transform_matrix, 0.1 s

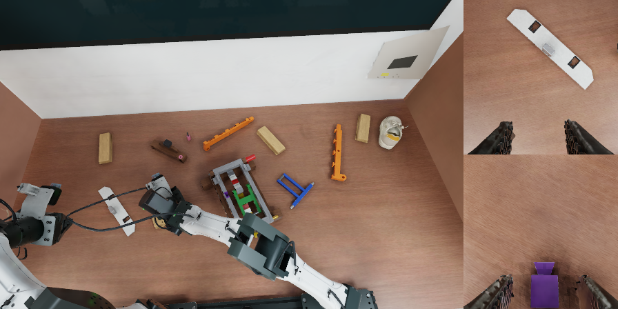R 371 263 24, 63 33 -71, 47 -88 0, 43. L 247 480 222, 41 -7 -91, -17 -98 0, 37. Camera 57 43 865, 48 -3 -88, -7 -100 -1
right matrix: 0.622 0.471 0.625 0.371 0.333 -0.882 0.333 0.263 0.709 0.001 -0.706 0.024; gripper: 0.043
left matrix: 0.894 -0.174 0.413 0.247 -0.160 -0.985 -0.070 0.480 0.419 -0.004 -0.908 0.222; gripper: 0.037

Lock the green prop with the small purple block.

right matrix: 0.617 0.487 0.618 0.369 0.348 -0.873 0.341 0.264 0.706 0.005 -0.709 0.024; gripper: 0.042
